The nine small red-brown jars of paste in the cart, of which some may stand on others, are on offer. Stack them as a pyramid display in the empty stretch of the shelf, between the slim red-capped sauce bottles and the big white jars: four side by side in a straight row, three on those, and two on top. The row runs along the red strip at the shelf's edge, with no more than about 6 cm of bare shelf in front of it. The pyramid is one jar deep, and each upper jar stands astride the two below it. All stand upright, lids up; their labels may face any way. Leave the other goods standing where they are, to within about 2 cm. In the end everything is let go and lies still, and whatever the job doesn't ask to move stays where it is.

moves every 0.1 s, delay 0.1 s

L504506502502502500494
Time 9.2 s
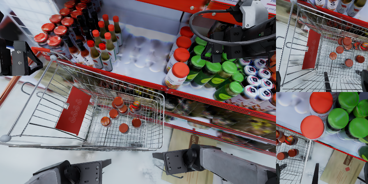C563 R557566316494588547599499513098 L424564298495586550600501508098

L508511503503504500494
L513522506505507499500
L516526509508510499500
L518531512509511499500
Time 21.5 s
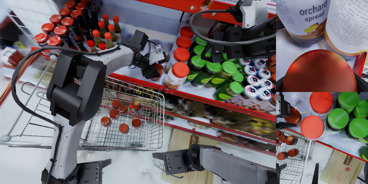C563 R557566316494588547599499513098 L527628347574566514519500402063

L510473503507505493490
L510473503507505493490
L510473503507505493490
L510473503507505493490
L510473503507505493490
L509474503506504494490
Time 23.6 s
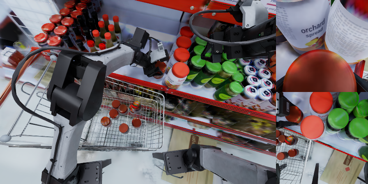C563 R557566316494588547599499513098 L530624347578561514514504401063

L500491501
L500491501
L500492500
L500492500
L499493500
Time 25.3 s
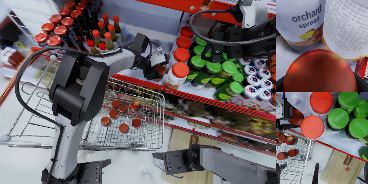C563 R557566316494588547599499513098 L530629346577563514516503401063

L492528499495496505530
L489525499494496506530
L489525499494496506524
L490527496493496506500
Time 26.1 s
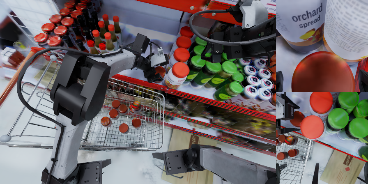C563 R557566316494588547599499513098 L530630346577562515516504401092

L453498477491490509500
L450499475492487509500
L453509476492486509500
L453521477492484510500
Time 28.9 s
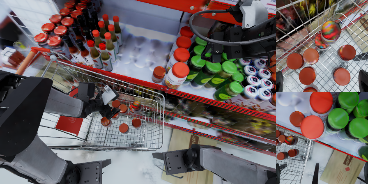C563 R557566316494588547599499513098 L469658309553576537564493423092

L474551470491495505500
L472557467490494505500
L478547466489495504500
L481545471491496504500
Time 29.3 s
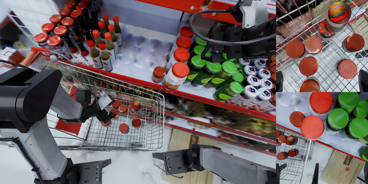C563 R557566316494588547599499513098 L463669306550578538568492427092

L481546477493496503500
L478553477492495503500
L479557475491495503500
L482555476491496503500
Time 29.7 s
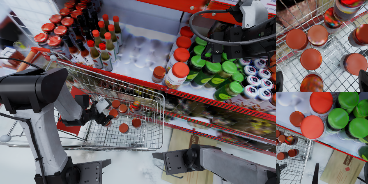C563 R557566316494588547599499513098 L458680306548578539570492429092

L485552475492496502500
L488554474491496502500
L492554472490496502500
L495546472490497502500
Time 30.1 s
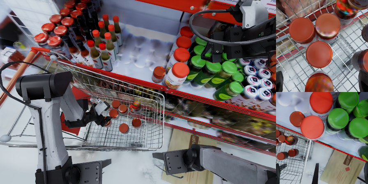C563 R557566316494588547599499513098 L454691307547578542572494431092

L499541471489497502500
L500537472489497502500
L502537469488497502500
L503536466487496502500
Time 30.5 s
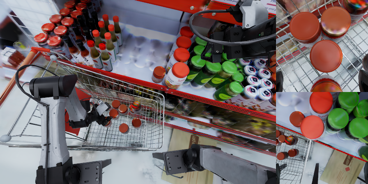C563 R557566316494588547599499513098 L453701310547577544572496431092

L503532466487496502500
L502529465487496502500
L499522470488497502500
L498515473490498502500
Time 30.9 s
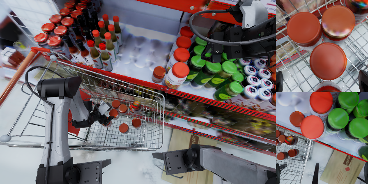C563 R557566316494588547599499513098 L455704312547576545572497430092

L498514471489498502500
L498515469488497502500
L499515468488497502500
L498515469488497502500
L498515468488497502500
L498515468488497502500
L498515469488497502500
L498515468488497502500
L498515469488497502500
L498515468488497502500
L498515469488497502500
L498515468488497502500
L499515468488497502500
L498515469488497502500
L498515469488497502500
L498515468488497502500
L498515469488497502500
L498515468488497502500
L498515468488497502500
L498515468488497502500
L498515468488497502500
L498515468488497502500
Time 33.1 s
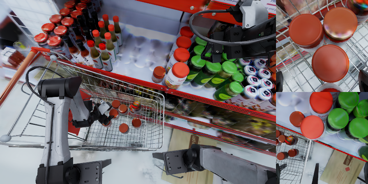C563 R557566316494588547599499513098 L455704313547575546572498430092

L498515471489497502500
L498513477491498502500
L498511484493498501500
L499510486494499501500
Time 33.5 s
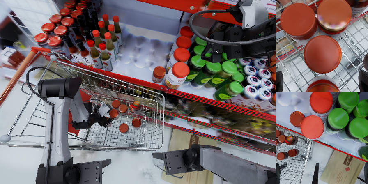C563 R557566316494588547599499513098 L455705309546578543572495431092

L499509487495499501500
L499509488495499501500
L499509488495499501500
L499509488495499501500
L500512494497498501500
L501515499498497502500
L504521502498497502500
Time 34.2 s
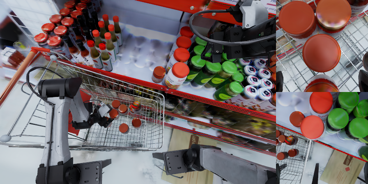C563 R557566316494588547599499513098 L455706308546578542573494432092

L506525502498497501500
L508528503498497501500
L509529503498497501500
L509529503497497501500
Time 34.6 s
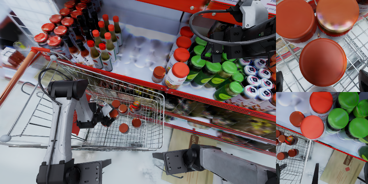C563 R557566316494588547599499513098 L458712311546578542573494432092

L509528503497497501500
L505524500496497502500
L503521496495497502500
L500516492495497502460
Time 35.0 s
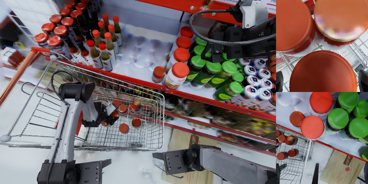C563 R557566316494588547599499513098 L462718315546578543573495432092

L498513490495497501460
L497512488495498501466
L496511489496498502476
L497511488495498502476
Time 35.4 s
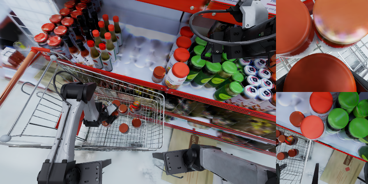C563 R557566316494588547599499513098 L462719315545578542573494432065

L497511488495498502476
L495498492497499501490
L494485495499500500490
L495470498501501499490
L498456503503502498490
L497440514507504498490
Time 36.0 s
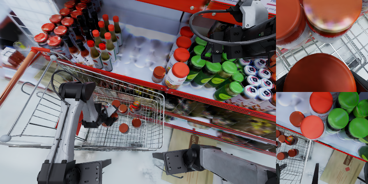C563 R557566316494588547599499513098 L462718310545580539573491433065

L497431518508505498490
L498424516508506498490
L499423511506507498490
L502425506504508498490
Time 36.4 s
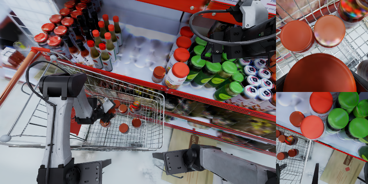C563 R557566316494588547599499513098 L460696313545579541572494431065

L503427502502509498490
L508428500501510498490
L511428499501511499490
L516428503501511499490
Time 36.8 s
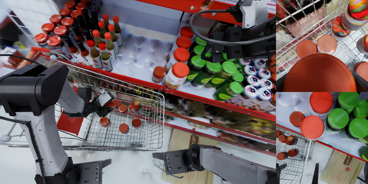C563 R557566316494588547599499513098 L460676315547578541568497427065

L519429506502511499490
L524429507501512498490
L525427510501512499490
L528424511501512499490
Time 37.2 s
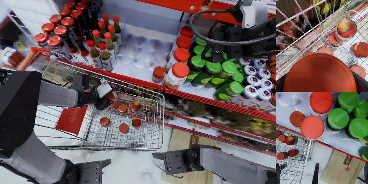C563 R557566316494588547599499513098 L463654318549578539562501422065

L530423511501512499490
L534427512500512500490
L537430514499512500490
L537445517499511501490
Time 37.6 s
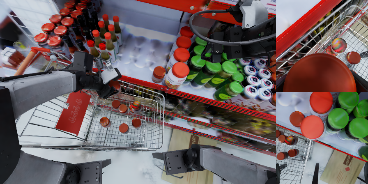C563 R557566316494588547599499513098 L474629324553578534552502414065

L535459519499509502490
L529476518497507502490
L528489521497506503490
L528491525499506502490
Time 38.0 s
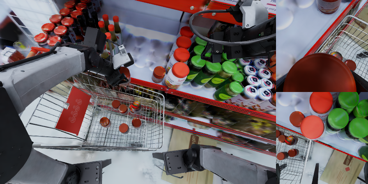C563 R557566316494588547599499513098 L486617331555579528543502410065

L531488531502506502490
L523486525504504501490
L524489526504504500490
L525494527504504500490
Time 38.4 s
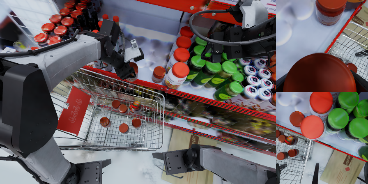C563 R557566316494588547599499513098 L494617338554581523537501407065

L528496532504505500490
L529500531504505500490
L526500526504504500490
L522499523504504500490
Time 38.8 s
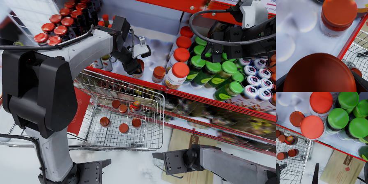C563 R557566316494588547599499513098 L502619345554581520533501406065

L514495517504503499490
L512496516504502499490
L510496514504502499490
L511496515505502499490
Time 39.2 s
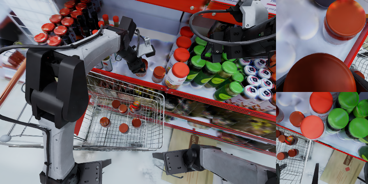C563 R557566316494588547599499513098 L506622349554582519531501405065

L512497514505502498490
L511495512505502498490
L510495512505502498490
L509494513506501498490
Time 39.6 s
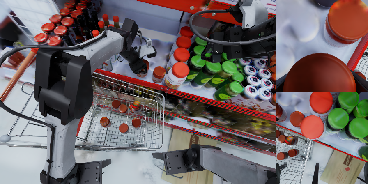C563 R557566316494588547599499513098 L508625350554583517530500405065

L509495513506501498490
L509494513506501497490
L508492513506501497490
L507490513506501497490
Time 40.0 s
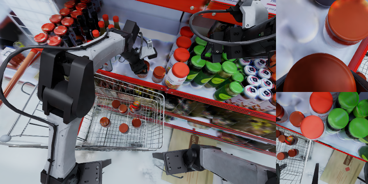C563 R557566316494588547599499513098 L509627350553583517530500405065

L507488513507501497490
L507488513507501497490
L507488513507501497490
L506488512506501497490
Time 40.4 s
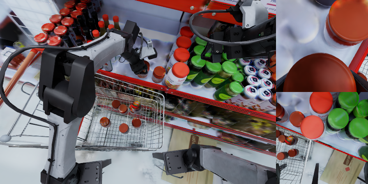C563 R557566316494588547599499513098 L509627350554583517530500405065

L506488511506501497490
L506489511506501497490
L506489511506501497490
L506488511506501497490
L506489511506501497490
L506489511506501498490
L506489511506501498490
L506489511506501498490
L506489511506501497490
L506489511506501497490
L506489510505501497490
L505489509505501498490
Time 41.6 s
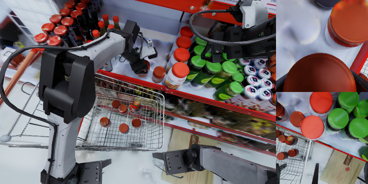C563 R557566316494588547599499513098 L509627351554582518530501405065

L505490509504501498490
L505491508504501498490
L505491508504501498490
L504492506504501498490
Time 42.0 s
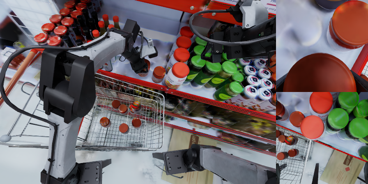C563 R557566316494588547599499513098 L510626352554582519530502405065

L504493506504501498490
L504493506503501498490
L504493506503501498490
L504501502501500498490
L504510498499500499490
L506514498
L508517498500501498490
L509517501
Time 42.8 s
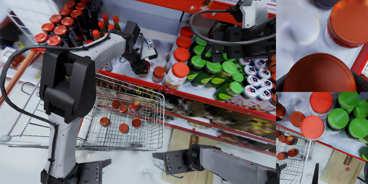C563 R557566316494588547599499513098 L510628351554582518529501404065

L508516503
L507512505502499498490
L506509505502499498490
L504508504
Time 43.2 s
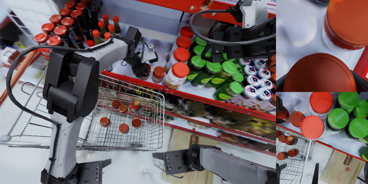C563 R557566316494588547599499513098 L512633350555582518529502404065

L503508502
L499506501499499500528
L496504500498499501528
L496504499498499501523
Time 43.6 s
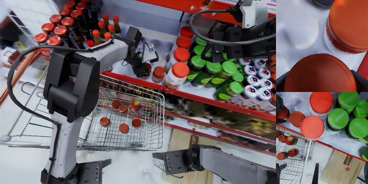C563 R557566316494588547599499513098 L512633351555581519529503404080

L497504499
R496504499501500499494 L492496497
R491509499503501499494 L487488495497499502500
R483519498504501498500 L480481489495496503500
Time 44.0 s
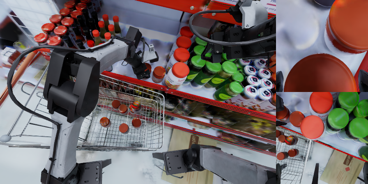C563 R557567315494588546599499513094 L512633351555581519529503404092

R477523498506502498500 L473473485494494504500
R475525501508503499500 L467463484496491504500
R476525504509504499500 L463460482497489504500
R477525507509505499500 L463464481497488504500
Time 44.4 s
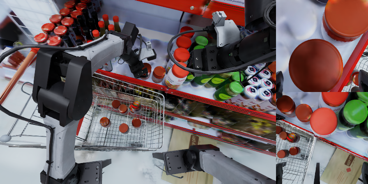C563 R549576312494589546599498517093 L508627348553583518531500405092

R477525508510505500500 L462470480497486504494
R478526509510506500500 L460475478496484504495
R478526508510506500500 L459477477496483504500
R484515509510506501500 L467482483496486503500
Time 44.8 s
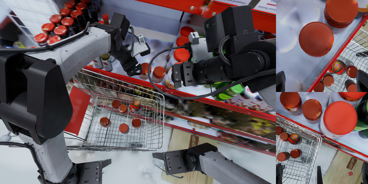C563 R539589311495587549598496518093 L498615342549584524543501410087

R485516510510506501500 L467482483497485503500
R484519509510506501500 L465484481497484503500
R479527506509504501500 L459483476496482504500
R485520506508504501500 L466484482497485503500
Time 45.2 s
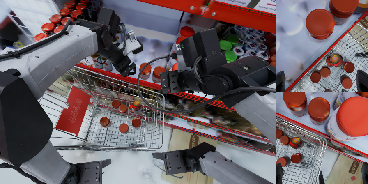C563 R533599311496585553598494517093 L489608337545584529554501416087

R487519509508505501500 L467483483498484503500
R486522510508505500500 L466487480496483503500
R482531507506504499500 L461488476495482503500
R486527506504504499500 L465488480496484503500
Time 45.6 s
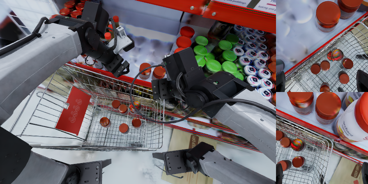C563 R528608311497583555598493517093 L481601333540584535565501424087

R486526507506504500500 L465488480496484503500
R485526508508504501500 L465489478496483503500
R482534506508503500500 L462490475495482503500
R485527506507503500500 L467491478495484503500
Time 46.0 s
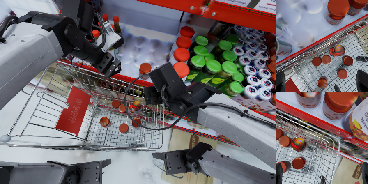C563 R523619310498583556598491517093 L472595328534585541575502433087

R485525508508504501500 L467490478496484503500
R484525509509504502500 L466491477495483503500
R482533507509503501500 L462490474495482503500
R486527506508503501500 L467492477495484503500
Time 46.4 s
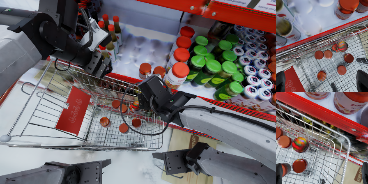C563 R518629310499582558598489517093 L465591324529585544582502443087

R486525508509504502500 L467491477495484503500
R485524510510504503500 L467490477495484503500
R484532508509503502500 L462486476496482502500
R488526506508503501500 L468484479498485502500
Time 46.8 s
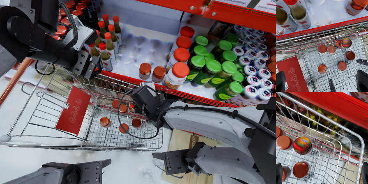C563 R513642309500580560598487517093 L455586318521586546590502456087

R487525508509503502500 L468480479499484502500
R485525509510503503500 L468479478498484502500
R484534508509503502500 L463477476498481502500
R489525506508503502500 L470483480498485502500
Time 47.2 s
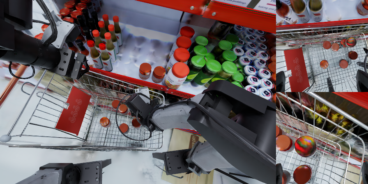C563 R509654309500578562597486517093 L446579313514586549595502469087

R486521511509503504500 L472485478497485502500
R480519516510503506500 L471486477496485501500
R477527518510502505500 L467484475497483501500
R481531516508502503500 L467482475498483501500
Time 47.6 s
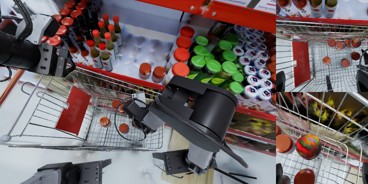C563 R507663310500577564598485517093 L440574309508586550598502480087

R486527515508502503500 L472484475498485501500
R491522514507502503500 L476486478497487501500
R495512511507502502500 L483493483497491500500
R498510510506501501500 L485495485497492500500
